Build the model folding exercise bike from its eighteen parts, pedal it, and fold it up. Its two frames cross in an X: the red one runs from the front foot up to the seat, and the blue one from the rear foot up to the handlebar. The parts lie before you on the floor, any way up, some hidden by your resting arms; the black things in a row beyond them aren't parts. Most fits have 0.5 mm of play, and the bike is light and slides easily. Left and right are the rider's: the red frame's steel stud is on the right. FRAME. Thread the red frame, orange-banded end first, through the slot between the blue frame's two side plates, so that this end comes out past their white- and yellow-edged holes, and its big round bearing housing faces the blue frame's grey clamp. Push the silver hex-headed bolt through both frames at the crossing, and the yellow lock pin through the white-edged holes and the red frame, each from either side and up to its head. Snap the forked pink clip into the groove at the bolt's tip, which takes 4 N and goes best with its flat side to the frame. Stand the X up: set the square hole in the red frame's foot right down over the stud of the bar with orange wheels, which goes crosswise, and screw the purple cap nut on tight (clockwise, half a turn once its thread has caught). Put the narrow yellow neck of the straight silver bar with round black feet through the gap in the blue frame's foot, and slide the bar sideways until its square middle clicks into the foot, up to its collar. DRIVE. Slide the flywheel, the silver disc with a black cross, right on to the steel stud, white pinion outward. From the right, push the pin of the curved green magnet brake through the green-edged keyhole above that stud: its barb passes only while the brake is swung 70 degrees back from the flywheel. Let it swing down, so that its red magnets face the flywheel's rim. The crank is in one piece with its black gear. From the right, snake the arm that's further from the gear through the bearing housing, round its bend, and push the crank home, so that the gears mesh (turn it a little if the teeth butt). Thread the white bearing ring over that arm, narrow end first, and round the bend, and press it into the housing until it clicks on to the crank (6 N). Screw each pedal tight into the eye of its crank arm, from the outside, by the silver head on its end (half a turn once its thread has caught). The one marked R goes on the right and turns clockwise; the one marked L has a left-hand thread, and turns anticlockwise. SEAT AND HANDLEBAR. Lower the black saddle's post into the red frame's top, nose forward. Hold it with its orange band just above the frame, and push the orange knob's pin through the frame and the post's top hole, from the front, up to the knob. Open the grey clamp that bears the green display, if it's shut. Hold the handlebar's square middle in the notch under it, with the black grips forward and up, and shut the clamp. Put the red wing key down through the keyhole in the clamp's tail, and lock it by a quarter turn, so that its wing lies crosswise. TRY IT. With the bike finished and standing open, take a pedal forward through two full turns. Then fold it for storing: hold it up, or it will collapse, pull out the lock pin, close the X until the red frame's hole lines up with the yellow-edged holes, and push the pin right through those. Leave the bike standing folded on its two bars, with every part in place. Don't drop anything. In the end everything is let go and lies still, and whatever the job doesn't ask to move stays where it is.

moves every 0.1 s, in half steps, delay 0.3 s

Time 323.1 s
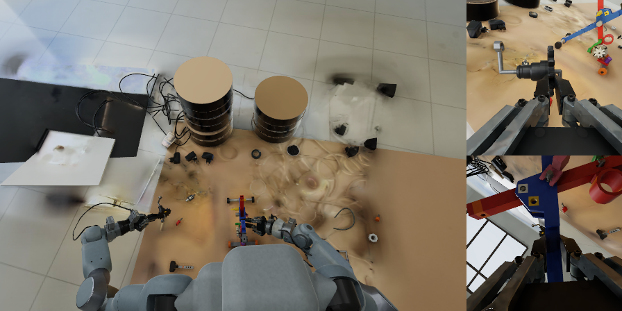C566 R507826308412540526504561421018e621762218 L409837318581543539553474419008e391748232

L542504509506538511493
L540506507504538512493
L538508501501538514493
L541508502501538514493
L544506505502538513493
